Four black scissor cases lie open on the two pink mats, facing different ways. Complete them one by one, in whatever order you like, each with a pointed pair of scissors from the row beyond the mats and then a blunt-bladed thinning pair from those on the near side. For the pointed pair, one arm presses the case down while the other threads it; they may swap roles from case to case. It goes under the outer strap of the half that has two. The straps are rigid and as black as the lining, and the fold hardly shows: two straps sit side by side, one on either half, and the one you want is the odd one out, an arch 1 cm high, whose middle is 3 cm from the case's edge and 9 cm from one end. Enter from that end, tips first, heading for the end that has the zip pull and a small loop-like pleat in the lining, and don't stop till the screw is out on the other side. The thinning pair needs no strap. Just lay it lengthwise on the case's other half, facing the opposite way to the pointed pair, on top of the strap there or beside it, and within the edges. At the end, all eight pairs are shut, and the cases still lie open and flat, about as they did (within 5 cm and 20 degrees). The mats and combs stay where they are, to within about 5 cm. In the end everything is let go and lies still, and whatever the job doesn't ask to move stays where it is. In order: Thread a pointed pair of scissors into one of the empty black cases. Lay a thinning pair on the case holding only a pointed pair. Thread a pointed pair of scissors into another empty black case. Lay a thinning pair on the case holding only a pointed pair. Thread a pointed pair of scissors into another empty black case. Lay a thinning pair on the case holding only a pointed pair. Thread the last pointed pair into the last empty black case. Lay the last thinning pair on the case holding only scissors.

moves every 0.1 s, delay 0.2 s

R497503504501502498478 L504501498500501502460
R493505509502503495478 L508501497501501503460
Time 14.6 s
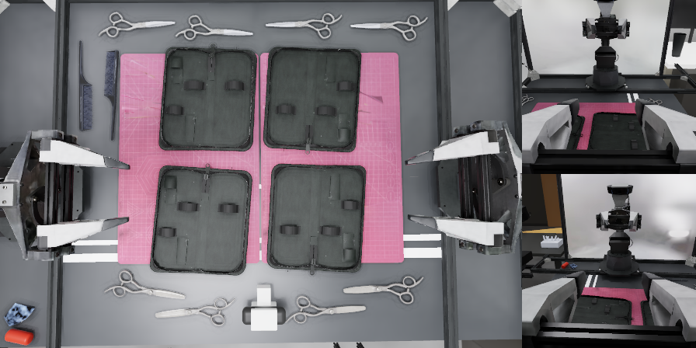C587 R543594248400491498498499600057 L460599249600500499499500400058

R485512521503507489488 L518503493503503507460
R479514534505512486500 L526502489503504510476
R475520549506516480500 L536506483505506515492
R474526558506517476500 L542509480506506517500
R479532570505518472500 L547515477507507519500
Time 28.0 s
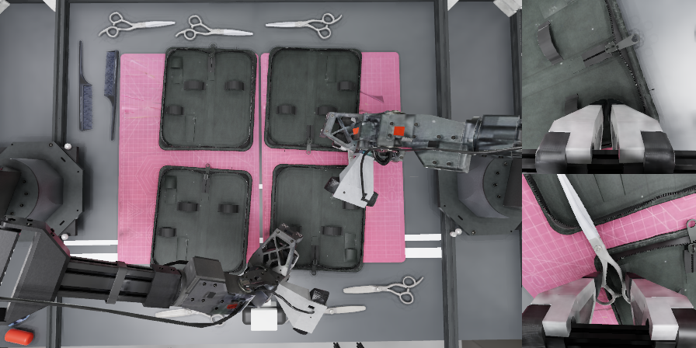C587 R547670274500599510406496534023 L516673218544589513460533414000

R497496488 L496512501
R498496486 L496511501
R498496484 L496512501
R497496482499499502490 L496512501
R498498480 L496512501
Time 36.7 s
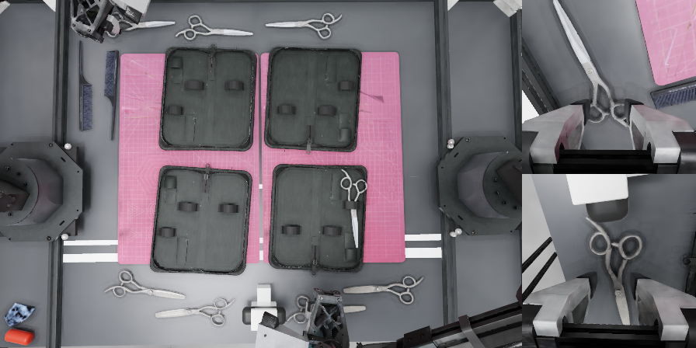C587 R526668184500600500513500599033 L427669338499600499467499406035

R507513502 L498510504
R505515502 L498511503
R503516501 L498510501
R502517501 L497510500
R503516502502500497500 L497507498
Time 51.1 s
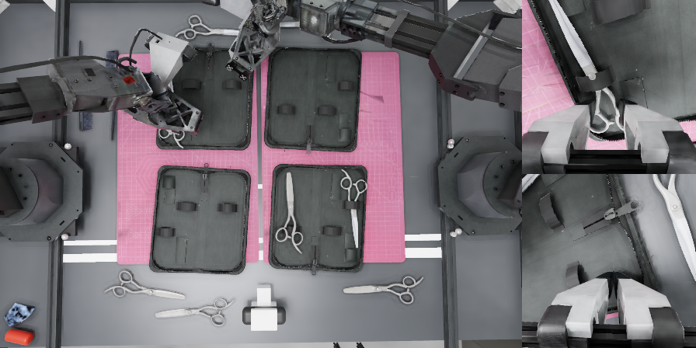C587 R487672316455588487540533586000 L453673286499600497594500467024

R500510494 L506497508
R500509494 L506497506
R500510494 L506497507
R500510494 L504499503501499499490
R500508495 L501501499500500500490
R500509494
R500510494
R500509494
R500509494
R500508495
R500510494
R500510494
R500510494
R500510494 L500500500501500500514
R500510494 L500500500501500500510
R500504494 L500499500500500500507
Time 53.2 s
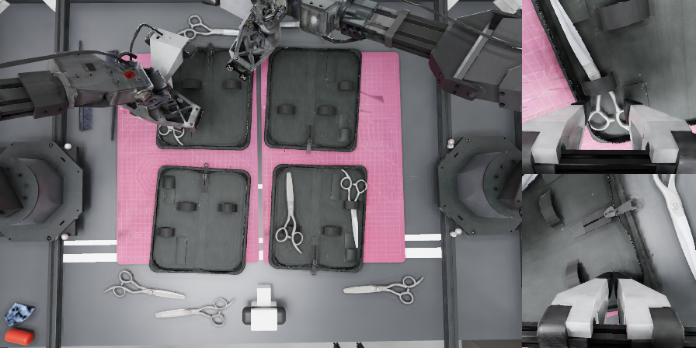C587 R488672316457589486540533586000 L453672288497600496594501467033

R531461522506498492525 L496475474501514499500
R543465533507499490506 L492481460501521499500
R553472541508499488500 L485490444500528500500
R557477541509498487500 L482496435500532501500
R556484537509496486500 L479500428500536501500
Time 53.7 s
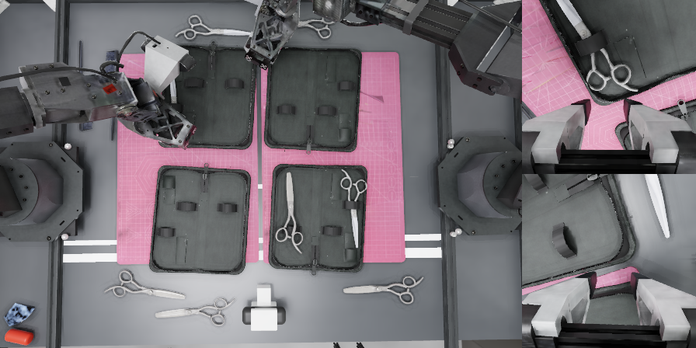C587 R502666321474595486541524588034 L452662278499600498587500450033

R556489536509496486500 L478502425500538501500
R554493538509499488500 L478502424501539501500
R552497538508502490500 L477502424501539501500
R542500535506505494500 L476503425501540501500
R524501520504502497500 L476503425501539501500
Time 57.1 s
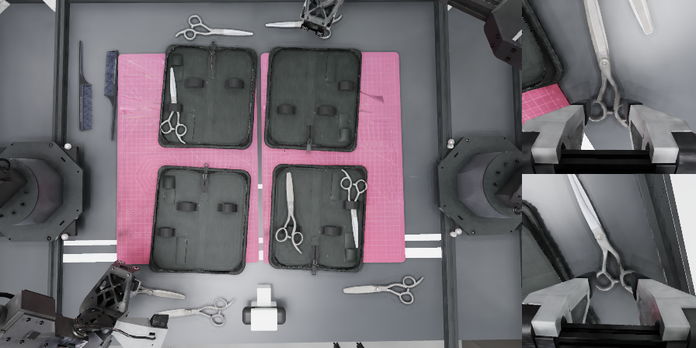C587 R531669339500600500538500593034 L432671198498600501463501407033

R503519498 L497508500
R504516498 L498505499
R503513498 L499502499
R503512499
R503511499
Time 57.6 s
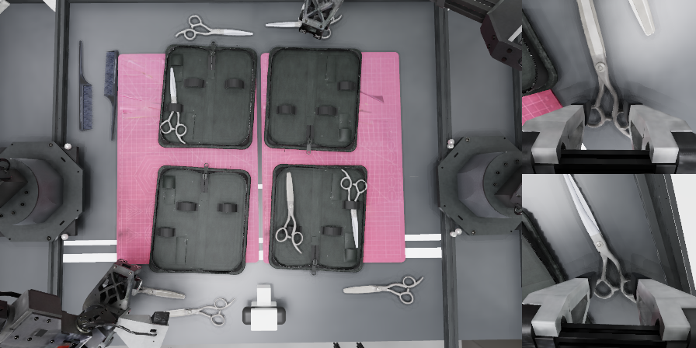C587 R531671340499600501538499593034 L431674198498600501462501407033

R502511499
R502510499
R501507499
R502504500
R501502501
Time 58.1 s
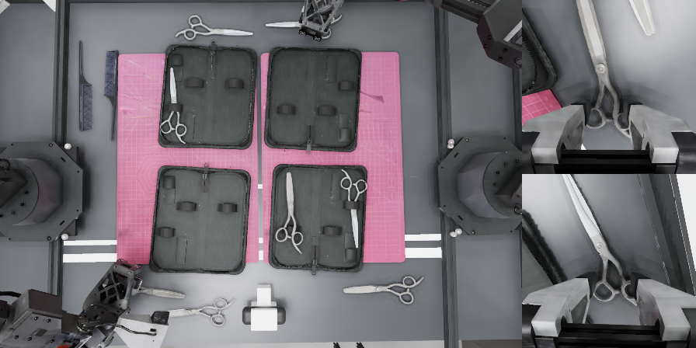C587 R531673339500600500538500593034 L431675198499600501463501407033

hold
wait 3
L501501499
L501503499
R500502500 L501504499
R500504501 L501505499
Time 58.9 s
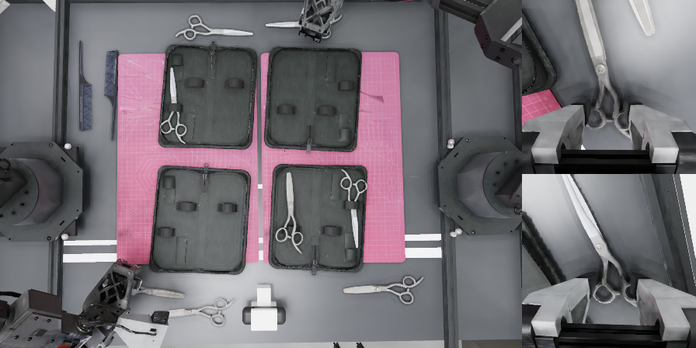C587 R531674339501600500538500593034 L431675198499600501463500407033

R500504500 L501504500
R500502500 L500504501
R500503500500500500465 L500504501501500500467
R500502501500500501465 L500504501501500500467
R500502500500500500478 L500504502501500501474
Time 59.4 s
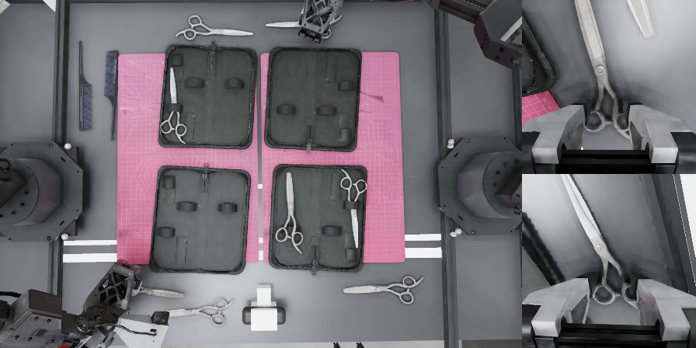C587 R531674339501600500538500593023 L431675197499600500463500407026

R500503500500500500478 L500504503501500501475
R500503500500500500478 L500504503501500501475
R498491503502500501490 L504495498500500499490
R495480506503500503490 L507486495498500498490
R494471504503498502490 L508476498
R493461502503496502490 L511466499498500498490
R498455503503488502490 L516462510498505498490
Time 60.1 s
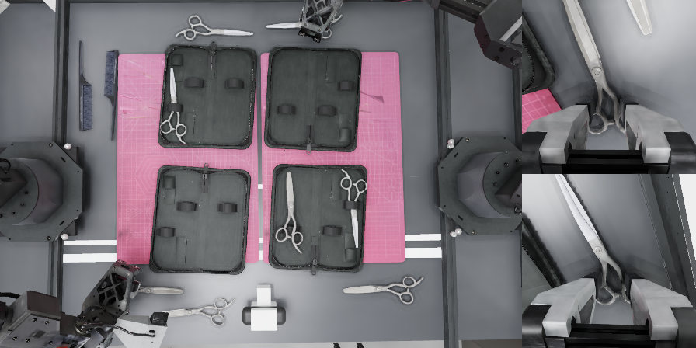C587 R531673339501600499538500593023 L431672198499600501463500407025

R503455504503480501490 L520462522498508499490
R509465501503468500490 L524471539500513500490
R514475498502460498490 L526479551501516501490
R517484497503452497490 L534488560501520500490
R519489497504448497490 L541493565501522500490
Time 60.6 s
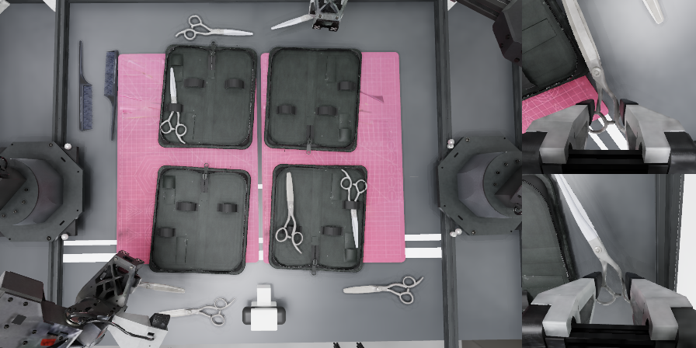C587 R533663339502600500507500600023 L436661207498600501449499414025

R518491498505446499490 L542496570502524500490
R518491499505446499490 L543496571502524500490
R516494499505451499490 L541496573502524501490
R515497499505456500490 L541496573502524500490
R511501499504467501490 L541496574502524500490
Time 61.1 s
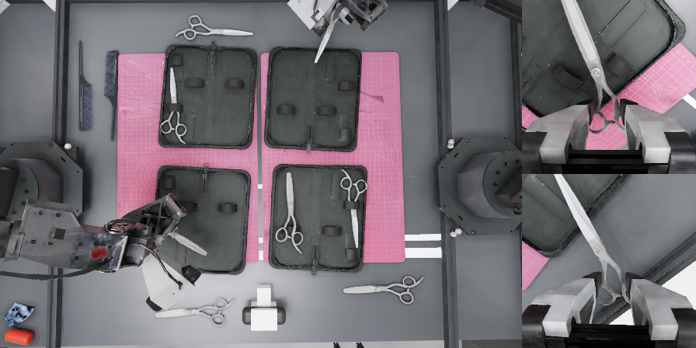C587 R541661337503600507429497570023 L452660236495600503419498441025

R509503499503476501490 L541496574503525500490
R506508498501487500490 L541495575503525500490
R504512498500494499490 L541496575503525499490
R502509498 L540495575503524499490
R502508498 L538494574503523499490
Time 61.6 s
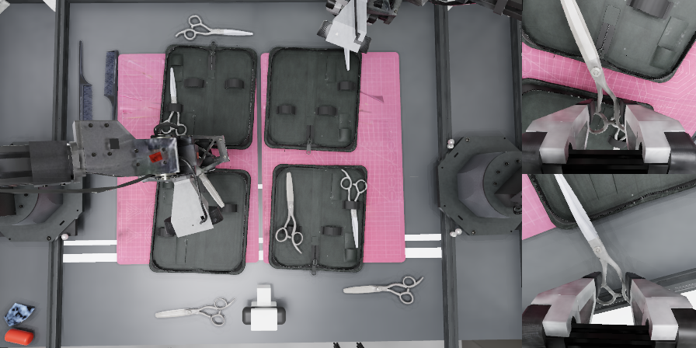C587 R544664337499599511406495534023 L468660267495600508402497480025

R502506498 L535494569503522499490
R502504498 L533494564503520498490
R502503499 L527496552503516498490
R502503499 L522497543502512498490
R502503499 L512504526501507499490
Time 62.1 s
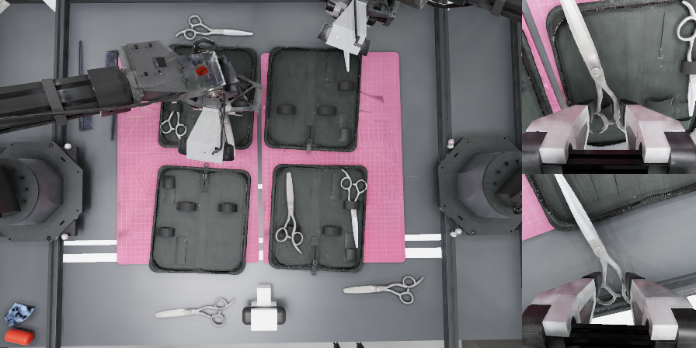C587 R544666337499599511406495533023 L483661295498599511402496517025

R502502498 L504509514500503500490
R502502499 L501510507
L502509506
L502507505
L500508505
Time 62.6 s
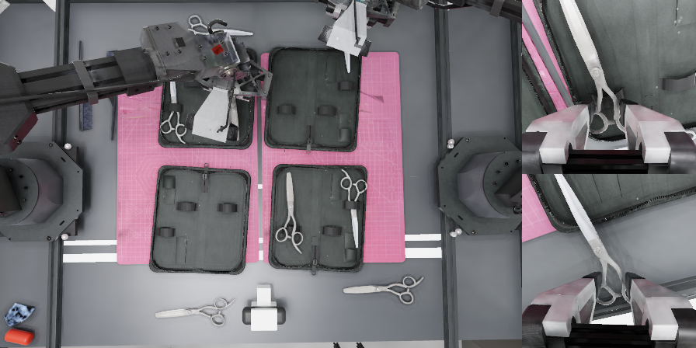C587 R545667337500599511406496533023 L486667302498599511404495526025

L499504505
L498500505
R500500499 L500497503
L501497501
L501496501
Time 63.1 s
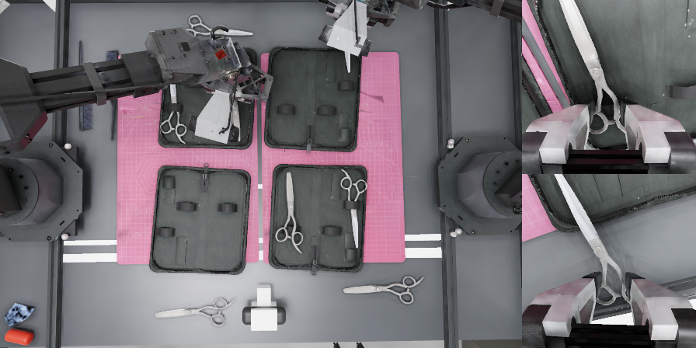C587 R545667337500599510406496533023 L486670302498599511404495527025

L500496502
L500496502
L500497502
L500496502
L500496502
L500496502
L500497502
L500497501
L500497501
L501497501
L501497500
L500497501
L500497501
L500497500
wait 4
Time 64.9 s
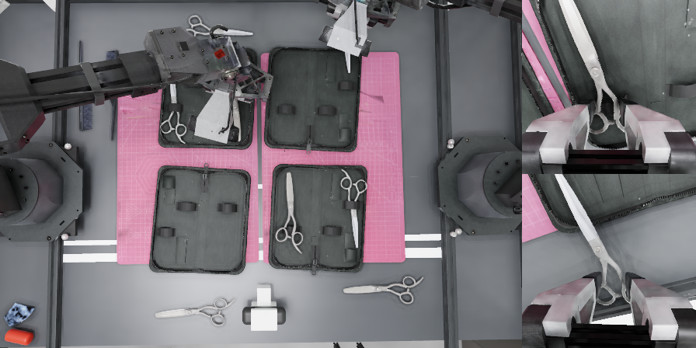C587 R545667337500599510406496533023 L486670302499599511404496526025

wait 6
L504490502501501498490
L509481504502501496490
L507475503501501497490
L506473502501502498490
L505474502501505499490
L505476501501508499490
L505483499501510499490
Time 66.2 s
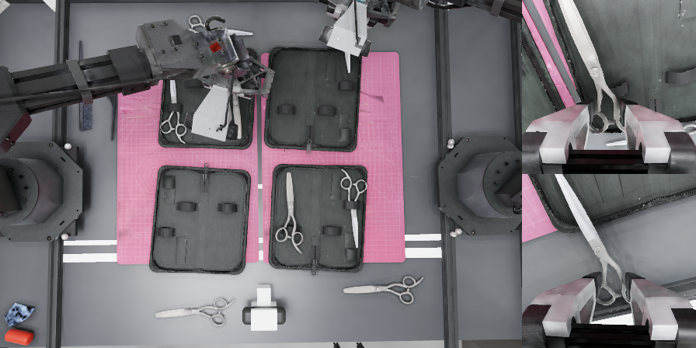C587 R545667337500599510406496533023 L487663303500599512404497528025

L506489496501511500490
L503501496500508501490
L499512495499506503490
L500516496499504502490
L499519496499502502490
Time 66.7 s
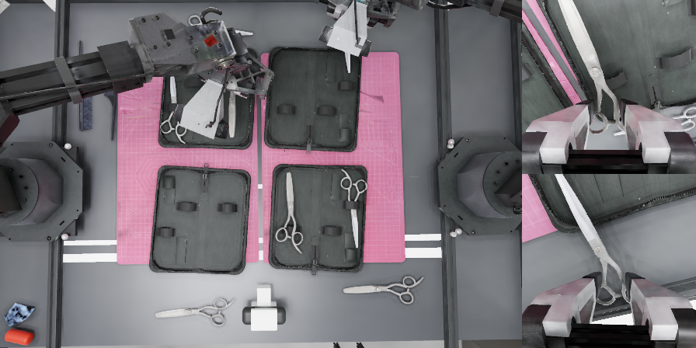C587 R545667337500599510406496533023 L487658303501599513408496538025

L500523496
L500524497
L500524497
L500523496
L500519496
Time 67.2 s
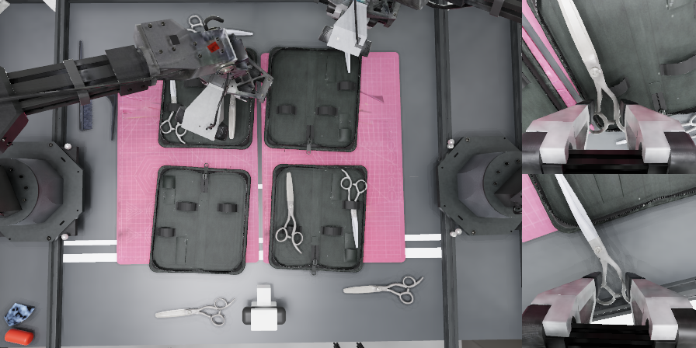C587 R545667337500599510406496533023 L487664303501599512408496540025

L499516496
L499512499
L497511500
L498509499
L499508499
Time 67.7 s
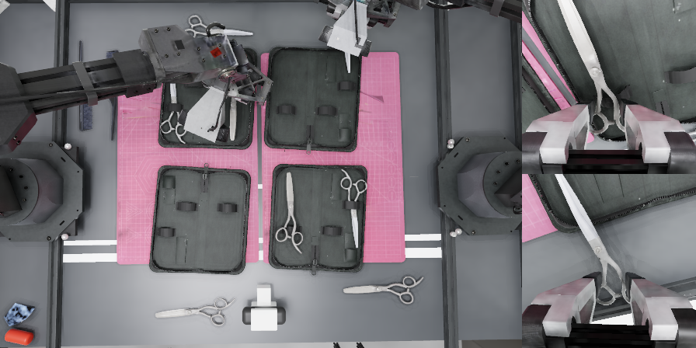C587 R545667337500599510406496533023 L487668303501599512408496540025

L498508499
L498508499
L498508499
L498508499
L499506499
L500504499
L500502500
hold
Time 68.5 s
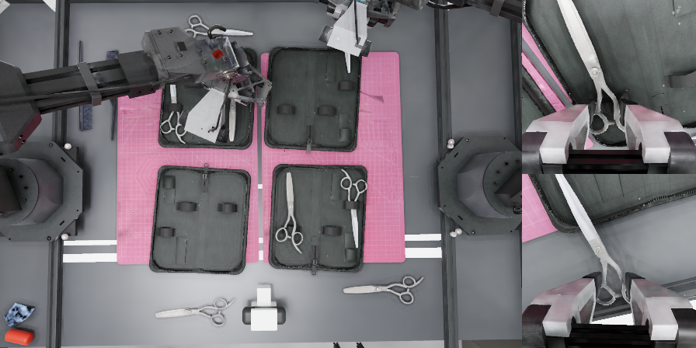C587 R545667337500599510406496533023 L486669302500599512409495540025

hold
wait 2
L505497499
L510494499501500498490
L511494499
L509495499
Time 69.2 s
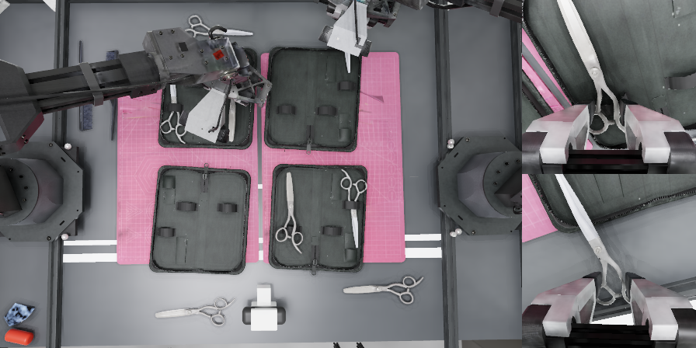C587 R545667337500599510406496533023 L486670302499599511409495540025

L507497499
L506497499
L501501499500500500490
L496502500500499501490
L497502500
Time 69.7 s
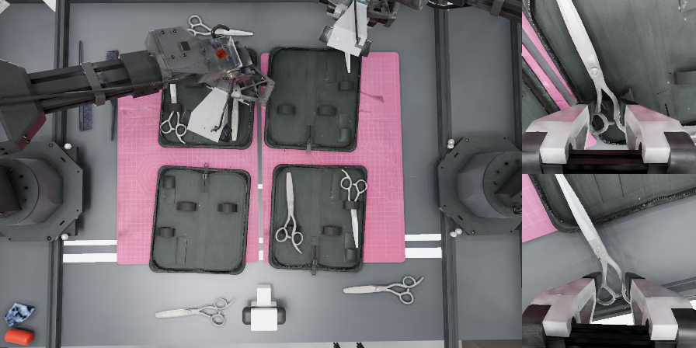C587 R545667337500599510406496533023 L488669303500599512409495541025

L497502499
L498502499
L499501499
L498501499
L499501499
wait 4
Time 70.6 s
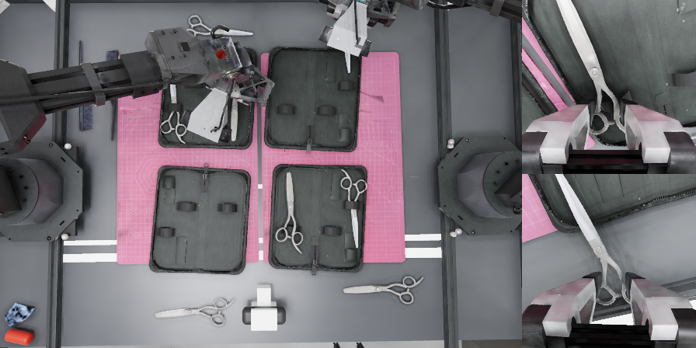C587 R545667337500599510406496533023 L487670303499599512409495540025

hold
L500500500500500500514
L500500500500500500509
L500499500500500500506
hold
L500492500
L500487500
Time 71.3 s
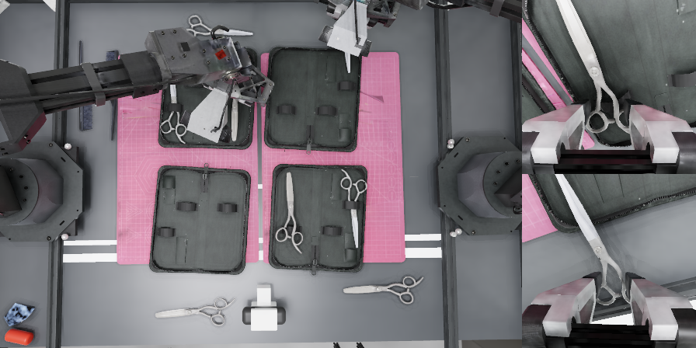C587 R545667337500599510406496533023 L487670303499599512409495540034

L505480498498495499500
L510473496497491497500
L520473490493479493466
L527477485490470491466
L534483479487460487481
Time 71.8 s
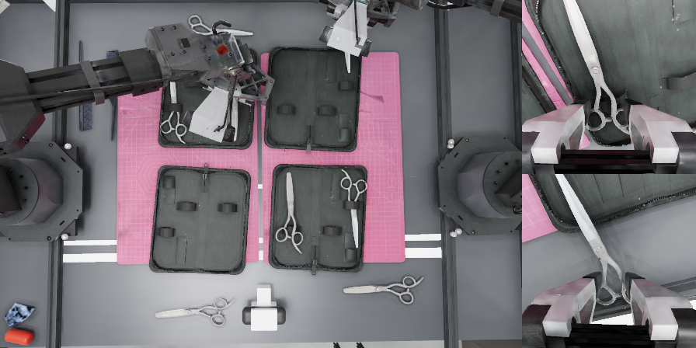C587 R545667337500599510406496533023 L487666301497600508405494531026

L538490475486453485500
L541495472488449481500
L543495470490447478500
L540495470494450478500
L537493473497454478500
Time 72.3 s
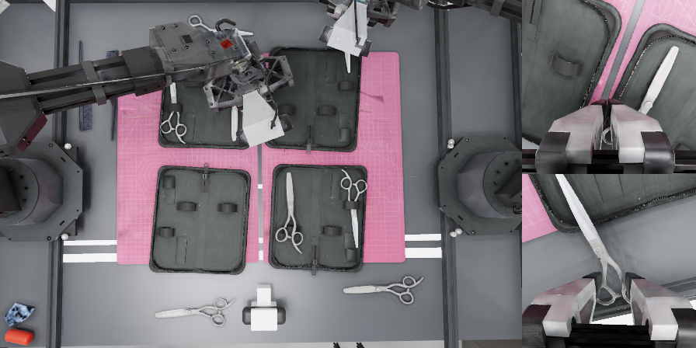C587 R545667337500599510406496533023 L500664292516599495409513460000

L530496479500465481500
L523500484502474485500
L515502492502486490500
L509506496502495494500
L505510499501499497500
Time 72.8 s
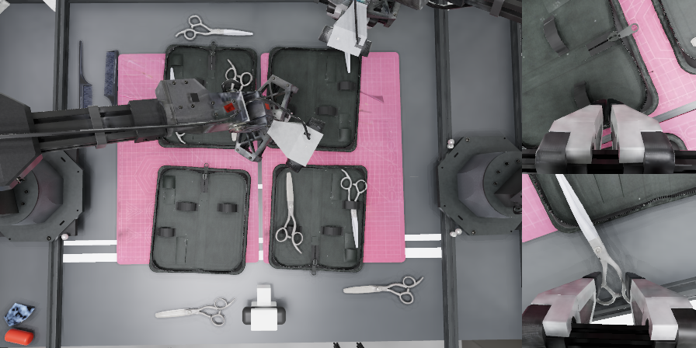C587 R545667337500599510406496533023 L512666282539592510456528415000

L503513500
L503512501
L502510501
L501509499
L501508499
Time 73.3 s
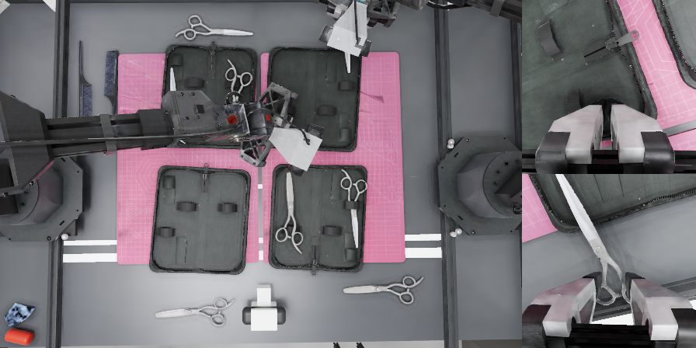C587 R545667337500599510406496533023 L513672282541591512459530414000

L500508499
L498510499
L497510498
L496511499
L496510498
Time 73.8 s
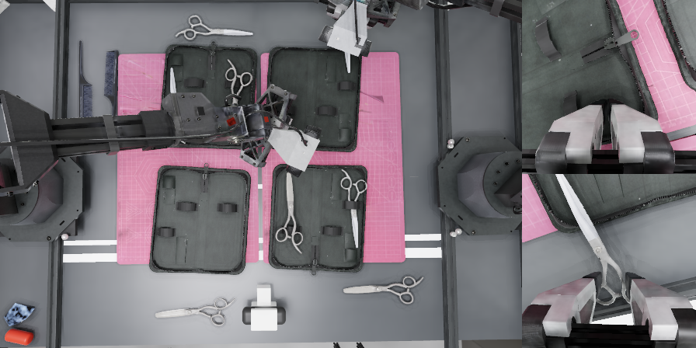C587 R545667337500599510406496533023 L514673282543590513459532414000

L496510499
L496511499
L496510499
L496510499
L496510499
L496510499
L496510499
L496510499
L496510499
L496510499
R497496500501500501490 L496510499
R495493499502500502490 L496511499
R497497500503501502490 L496510499
R498502499503501501490 L496510499
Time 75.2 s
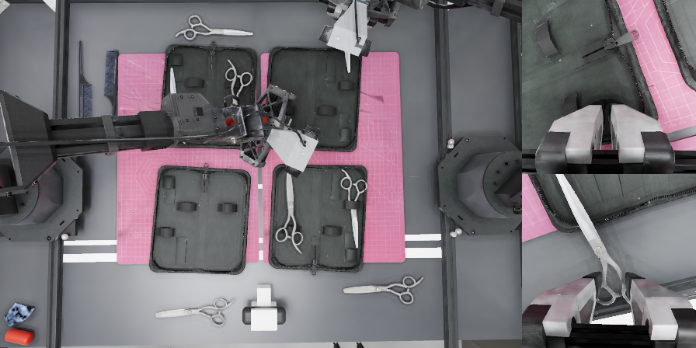C587 R545666337499599511406495533023 L514673282544589513460532414000

R499506498502501500490 L496510499
R498506497502501500490 L496510499
R498506495 L496510499
R498505493 L496510499
R498504491 L496510499
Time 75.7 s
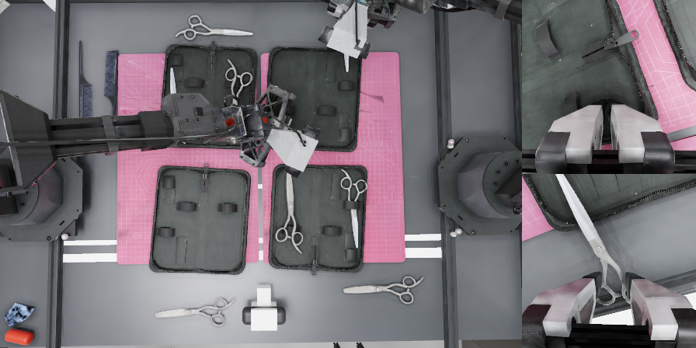C587 R545667338498599515407493535023 L514673282544589513460532414000

R497502489 L496510499
R497501486 L496510499
R498502484 L496510499
R498503482499499500490 L496510499
R499504480497499500490 L496510498
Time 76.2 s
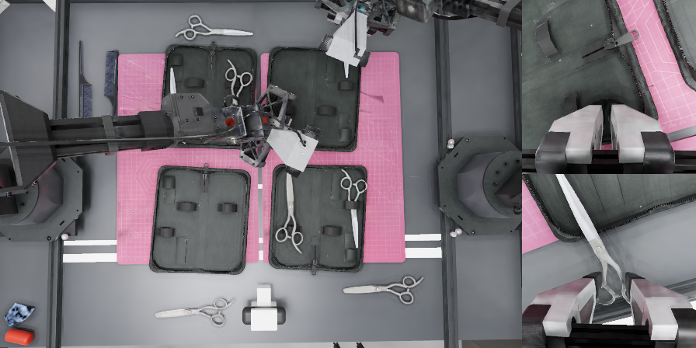C587 R545668334498599515407493535023 L514673282544589513460532414000

R498505479496499500490 L496510499
R499506478495499499490 L496510498
R499506476495499499490 L496510499
R499506476495500499490 L496510499
R499506476495499500490 L496510499
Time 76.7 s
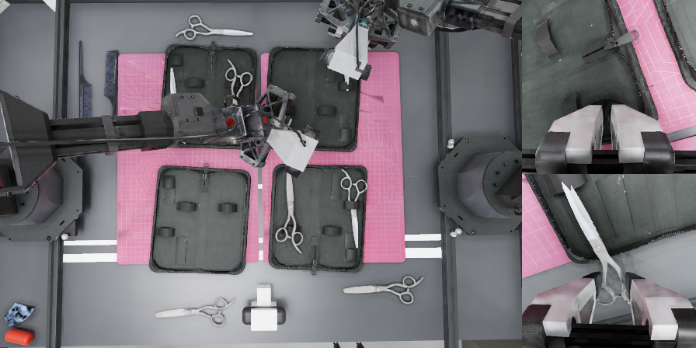C587 R546669326498599510407495535023 L514673282544589513460532414000

R499506475494499500490 L496510499
R499505476495499500490 L496510499
R499505476496499499490 L496510499
R499504477 L496510499
R499503478 L496510499
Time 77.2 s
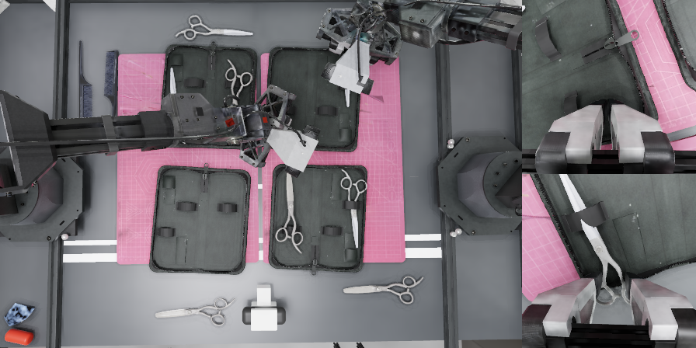C587 R546670318498600505407497536023 L514673282544589513460532414000

R499502481 L496510499
R498502481 L496510499
R497503481 L495511499
R496503480 L495511499
R495503482 L495511500
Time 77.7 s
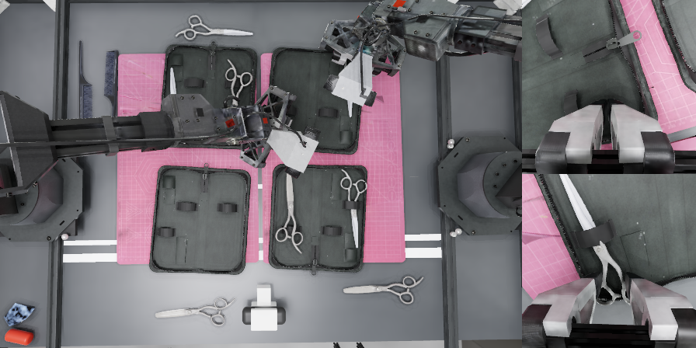C587 R548670313499600504407497537023 L514673282544589513459533415000

R494504483 L495511500
R492503485 L495511500
R492504486 L495510500
R494507487498498499490 L495510500
R496510488497498498490 L495510500
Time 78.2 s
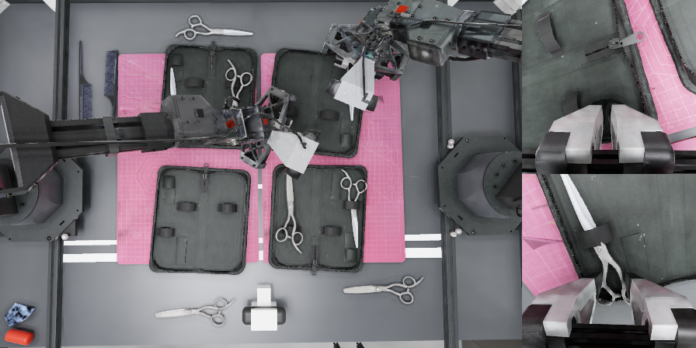C587 R549670312499600504407498538023 L514673281544589513459533415000

R496509487497497498490 L495510500
R496509487498498498490 L495510500
R495509488498498499490 L495510500
R495509488498498499490 L495510500
R495509488497498499490 L495510500
R495508488497498499490 L495510500
R495507489498497499490 L495510500
R495507490498498499490 L495510500
R495506489498498499490 L495510500
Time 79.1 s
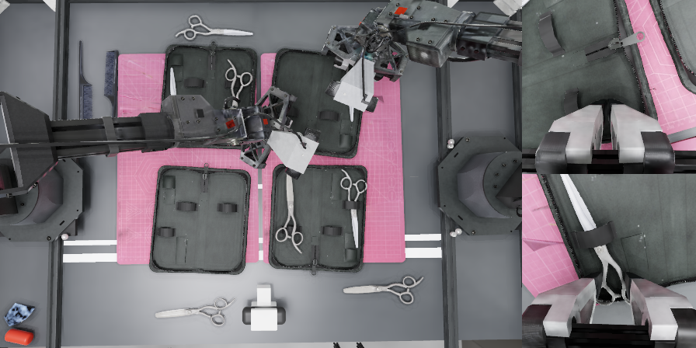C587 R549671311499600504407498537023 L514673281544589513459533415000

R495506489498498499490 L495511500
R495506489498498499490 L495510500
R496506492 L495510500
R498506495498499499490 L495510500
R499507498498500499490 L495510500
R501507502498501499490 L495510500
R501507503 L495511500
R502506504 L495511500
R502505505 L495511500
R502504505 L495511500
R501504505 L495510500
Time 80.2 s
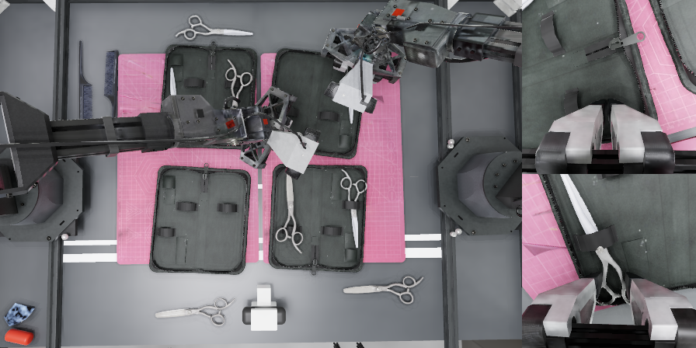C587 R549672310500600502407499538023 L514673281544589513459533415000

R501504505 L495510500
R501502505 L495510500
R502502504 L495510500
R502503503 L495510500
R502502503 L495510500
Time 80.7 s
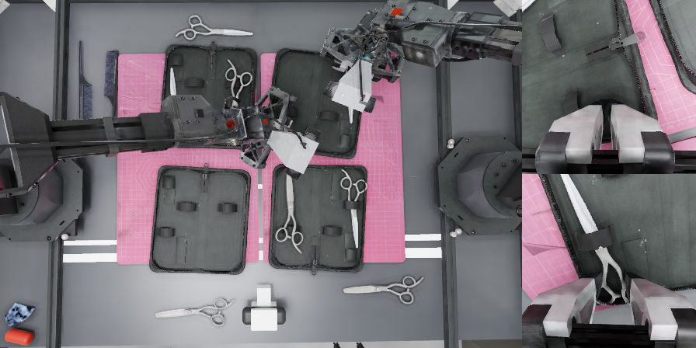C587 R549672311500600502407500538023 L514673281544589513459533415000

R502502503 L495511500
R502502503 L495510500
R502500499 L495510500
R504499494 L495510500
R504499492500502500490 L495511500
R503498490 L495511500
R503498487 L495510500
R502498484 L495510500
R501498483 L495510500
R500498483 L495510500
R500498485 L495511500
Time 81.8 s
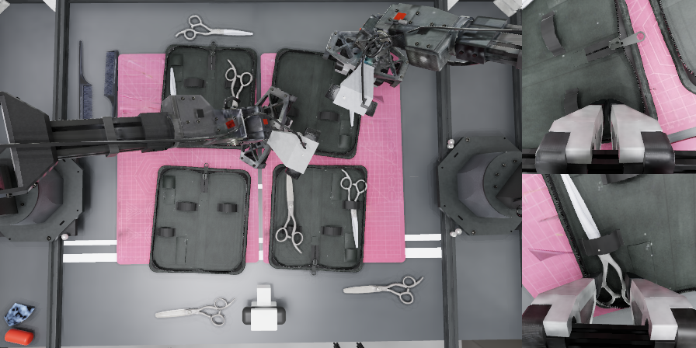C587 R550672308500600502408500540023 L514673281544589513459533415000

R499498486 L495510500
R500499489 L495510500
R499498491 L495510500
R499499495 L495510500
R498499498 L495511500
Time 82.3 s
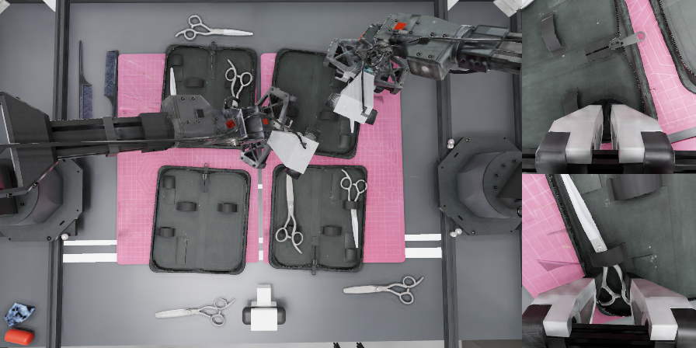C587 R550672305500600502408500540023 L514673281544589513459533415000

R498499498 L495511500
R498499498 L495510500
R498499497 L495511500
R498499498 L495511500
R498499498 L495511500
R498500498 L495511500
R498499498 L495510500
R498499498 L495510500
R499500498 L495510500
L495511500
L495510500
L495511500
R500500499 L495511500
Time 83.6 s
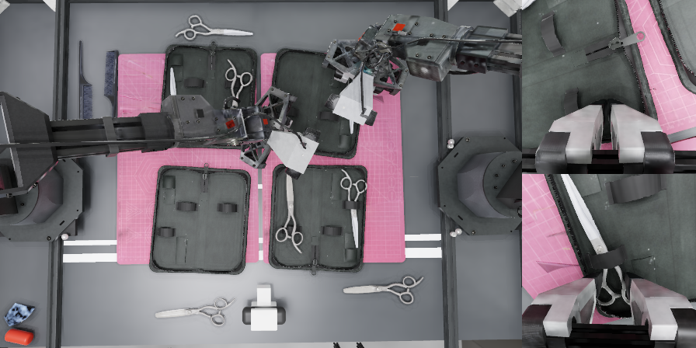C587 R549672305500600502408500539023 L514673281544589513459533415000

R499500498 L495510500
R499499498 L495506500
L495501500
R500500499500500500514 L494491500
R500500499500500500512 L493481501
R501499499500500500509 L483472501500499501536
R500497499 L476464502501500498536
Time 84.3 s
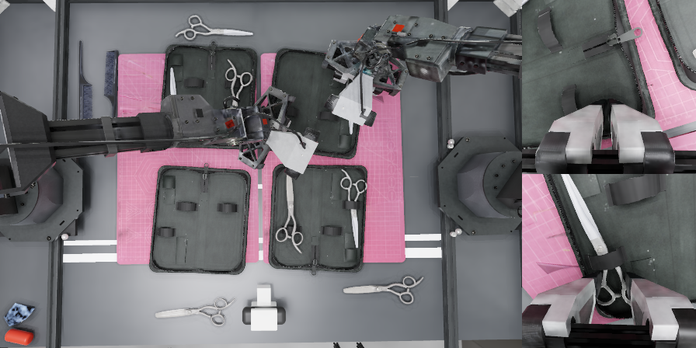C587 R549672304500600502408500539033 L511673281540591512458530414000

R500491499 L463467509500500499525
R501484499 L453475516500500500506
R501477494500497500500 L445484531499499504500
R502473489501494500500 L443490543498499506500
R504476475501487501500 L448494556496498510500
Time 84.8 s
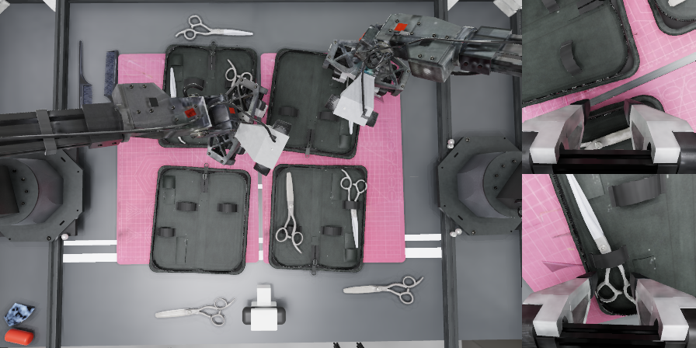C587 R550669304501600501408501539033 L496664283538592511456529415035

R507482462500480501500 L454495564496498512500
R513491445499473499500 L468495569496498513500
R516498435499470499500 L479496572495498514500
R517501427499466499500 L486498571496499514500
R519503424499464498500 L487499569496499514500
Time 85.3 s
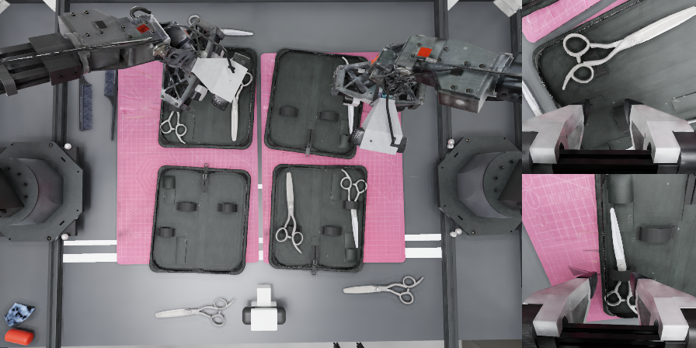C587 R551661289499600502401499513033 L475662308519598506453514413035

R520503423499463498500 L490503559497499511500
R520504423499463498500 L492505550497499509500
R522505423500463498500 L496508534499500505500
R521505424500463498500 L500508522500500503500
R521504425500463498500 L503507512
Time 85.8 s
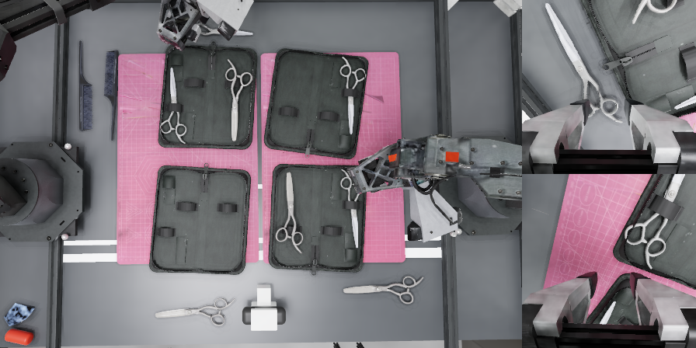C587 R558660255498600501409499459033 L469665333499600498454498411035

R521505426500463497500 L504506507
R521505428501463497500 L504501506
R518505429501464497500 L504499505
R514506434501467498500 L504496505
R512509440501471498500 L504496505
